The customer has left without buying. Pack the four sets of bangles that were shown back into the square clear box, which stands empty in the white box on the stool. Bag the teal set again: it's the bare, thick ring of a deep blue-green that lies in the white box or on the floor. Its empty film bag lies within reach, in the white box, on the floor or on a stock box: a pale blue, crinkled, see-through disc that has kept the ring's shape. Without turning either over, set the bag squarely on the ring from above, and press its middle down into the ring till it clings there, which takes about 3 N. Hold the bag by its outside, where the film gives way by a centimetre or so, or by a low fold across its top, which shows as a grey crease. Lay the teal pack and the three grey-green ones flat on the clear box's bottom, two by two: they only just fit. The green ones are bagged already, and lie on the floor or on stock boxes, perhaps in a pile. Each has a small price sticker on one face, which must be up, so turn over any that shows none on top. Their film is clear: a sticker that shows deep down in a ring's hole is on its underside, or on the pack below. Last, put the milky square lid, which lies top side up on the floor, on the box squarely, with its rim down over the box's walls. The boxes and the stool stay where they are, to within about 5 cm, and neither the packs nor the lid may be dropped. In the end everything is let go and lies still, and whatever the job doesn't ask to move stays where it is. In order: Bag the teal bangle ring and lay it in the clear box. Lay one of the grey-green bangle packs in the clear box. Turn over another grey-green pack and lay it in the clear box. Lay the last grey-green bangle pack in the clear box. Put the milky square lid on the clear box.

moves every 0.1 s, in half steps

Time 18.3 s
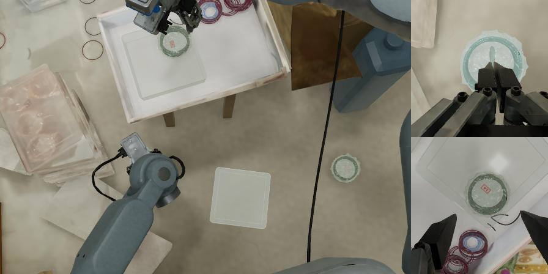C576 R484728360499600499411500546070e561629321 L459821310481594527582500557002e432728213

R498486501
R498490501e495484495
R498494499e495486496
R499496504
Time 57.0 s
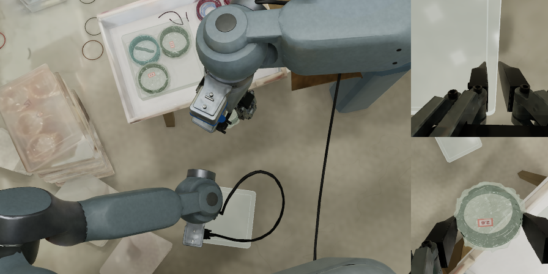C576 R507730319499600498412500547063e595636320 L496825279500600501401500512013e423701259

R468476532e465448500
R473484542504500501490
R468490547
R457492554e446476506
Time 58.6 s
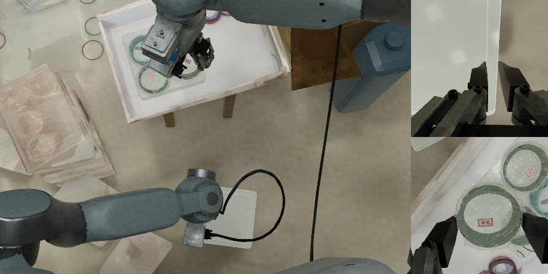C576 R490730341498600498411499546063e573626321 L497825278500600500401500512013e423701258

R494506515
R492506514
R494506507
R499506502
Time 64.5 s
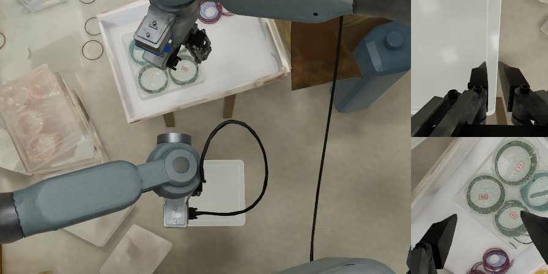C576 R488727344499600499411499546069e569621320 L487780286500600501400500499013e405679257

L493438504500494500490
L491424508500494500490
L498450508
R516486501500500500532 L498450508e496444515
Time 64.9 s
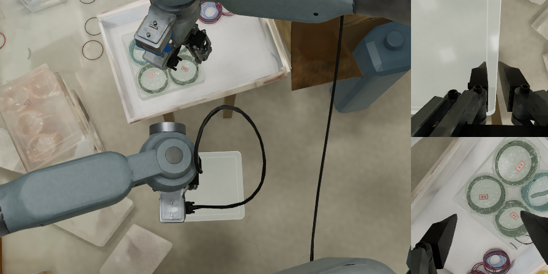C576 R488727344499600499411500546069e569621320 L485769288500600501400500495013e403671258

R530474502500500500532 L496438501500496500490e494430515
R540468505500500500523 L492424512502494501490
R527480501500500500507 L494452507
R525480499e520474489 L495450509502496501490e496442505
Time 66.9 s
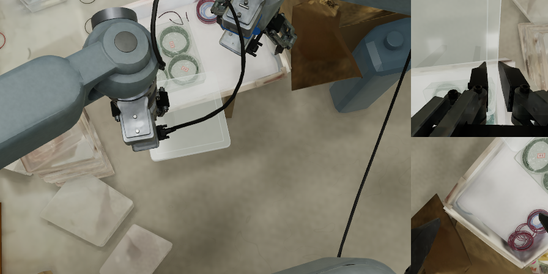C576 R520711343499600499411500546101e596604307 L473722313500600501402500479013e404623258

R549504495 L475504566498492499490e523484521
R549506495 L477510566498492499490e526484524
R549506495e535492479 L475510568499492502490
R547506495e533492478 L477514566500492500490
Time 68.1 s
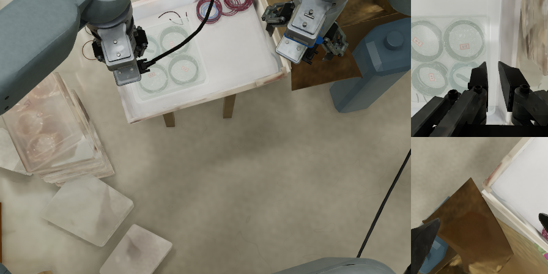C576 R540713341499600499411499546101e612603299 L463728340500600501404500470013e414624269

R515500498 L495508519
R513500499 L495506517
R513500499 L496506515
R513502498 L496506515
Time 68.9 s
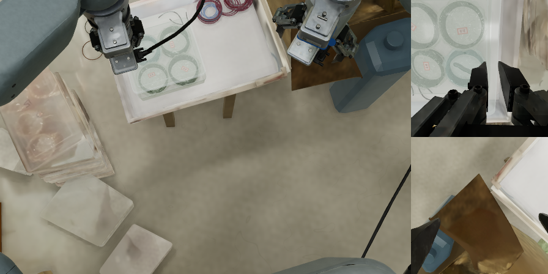C576 R545714341499600499411499546101e614602297 L461730345500600500405500470013e416627272

hold
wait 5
L498524493507498496490
L497540489514498494490
L500538479508500494490
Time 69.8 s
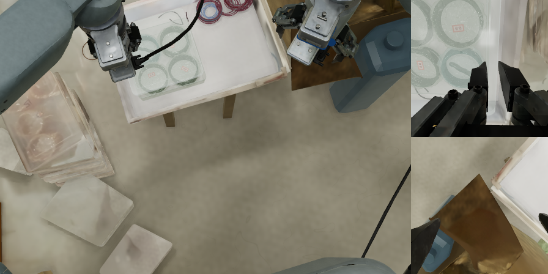C576 R544714341499600499411500546101e614602297 L461734345502600507405504469013e412629269

L506524485
L503518497
L501518498
L500518500
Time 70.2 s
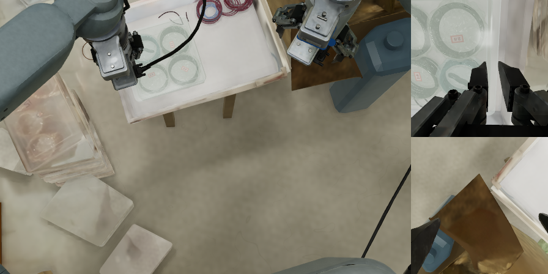C576 R544714341499600499411500546101e614602297 L461738344503600507405505470013e411631269

L503510505
L506502510
L504498514
L507498512
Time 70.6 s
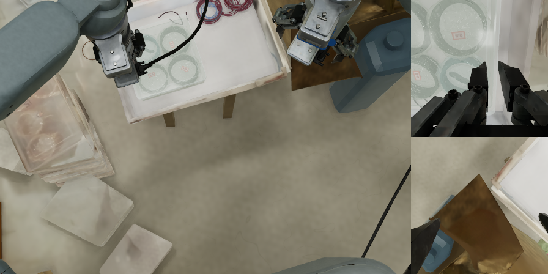C576 R544714341499600499411499546101e614602297 L462739346503600507405505470013e413632270

L506502508498498501490
L505504505493498502490
L503504505493500504490
L503504505493500502490
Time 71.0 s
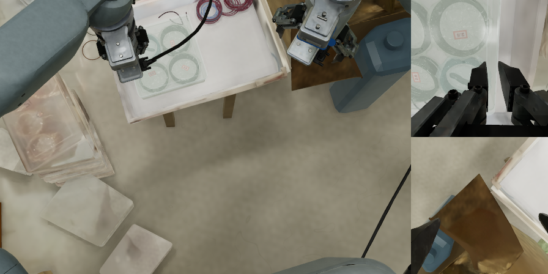C576 R544714341499600499411499546101e614602297 L463740347501600504405502470013e416632273

L503506503495498503490
L501508502495498503490
L502504501
hold
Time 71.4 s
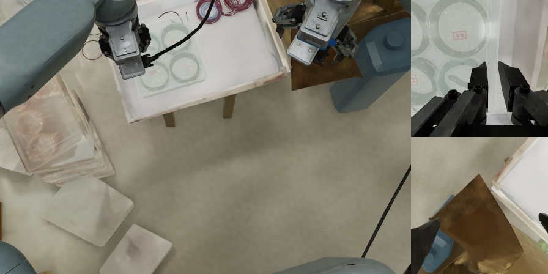C576 R544714341499600499411499546101e614602297 L463741347499600501405499470013e418633276

hold
hold
L501502498498498499514
L501502498500498500509
L500502500500500500506
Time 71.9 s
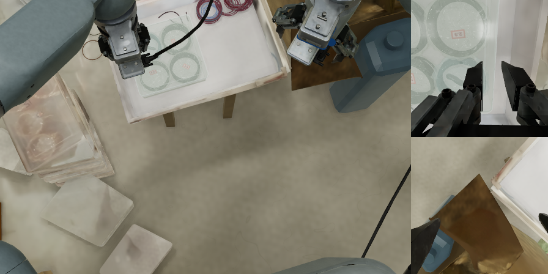C576 R544714341499600499411499546101e614602297 L462741347499600501405499469020e419633276

L502502499
L502502499
L502504499
L502504499
L502504499
L502498499
L502492499
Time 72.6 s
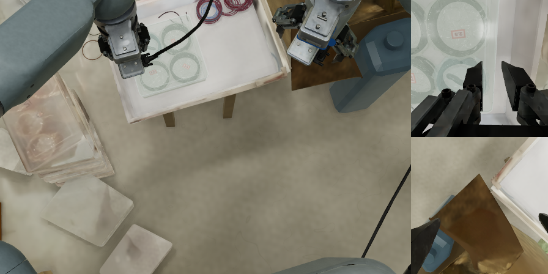C576 R544714341499600499411499546101e614602297 L462741347499600501405499469020e418632275

L502472499
L502454499
L496424501502500499540
L490404499502500499540
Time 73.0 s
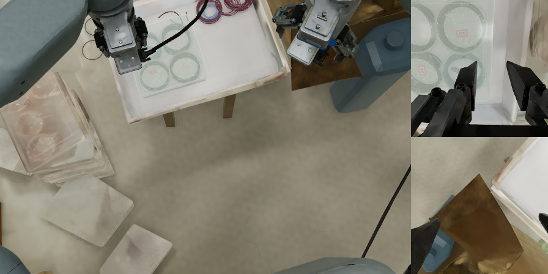C576 R544714341499600499411499546101e614602297 L462731346499600500405499469041e418627273

L482388499502500501540
L476382497502502501540
L484426499502502501539
L495472503502500499526
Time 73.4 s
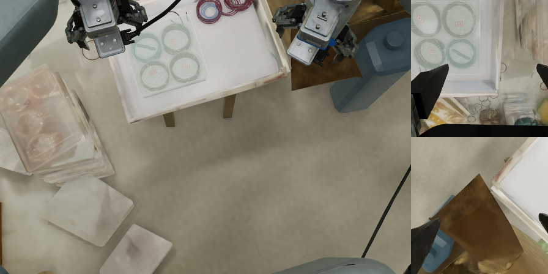C576 R544714341499600499411499546101e614602297 L458713346499600501405499469094e416618268

L502500499500500500512
hold
hold
hold
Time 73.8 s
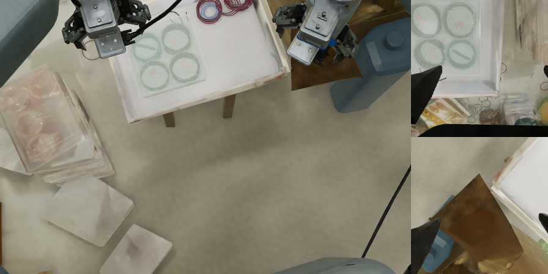C576 R544714341499600499411499546101e614602297 L458713346499600501405499469101e416618268

hold
hold
hold
hold
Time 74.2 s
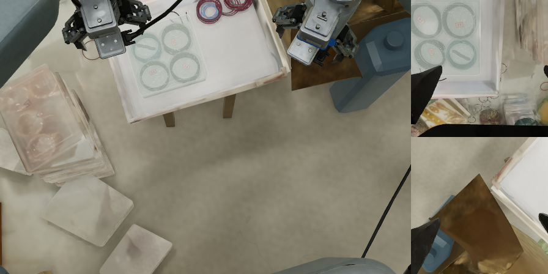C576 R544714341499600499411499546101e614602297 L459713346499600501405499469101e416618268

hold
hold
hold
hold
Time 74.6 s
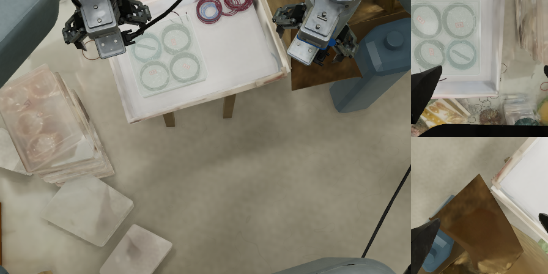C576 R544714341499600499411499546101e614602297 L459713346499600501405499469101e416618268

hold
hold
hold
hold
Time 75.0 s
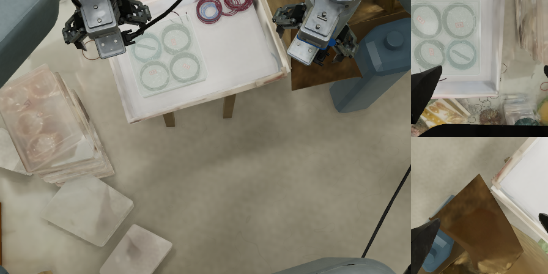C576 R544714341499600499411499546101e614602297 L459713346499600501405499469101e416618268

done
